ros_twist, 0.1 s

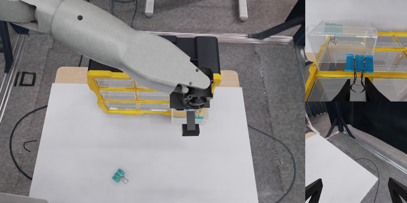R 440 -236 230, 93 2 -37, 2 -100 0, 89. L 563 84 269, 17 21 -96, -77 64 0, 20. Camera 293 -88 948, 26 31 -91, 76 -65 0

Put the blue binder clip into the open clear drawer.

right_twist: {linear: {x: 0.000, y: 0.000, z: 0.000}, angular: {x: 0.00, y: 0.00, z: 0.00}}
right_gripper: {position: 0.090}
left_twist: {linear: {x: -0.018, y: -0.037, z: -0.077}, angular: {x: 0.03, y: -0.01, z: 0.03}}
left_gripper: {position: 0.013}
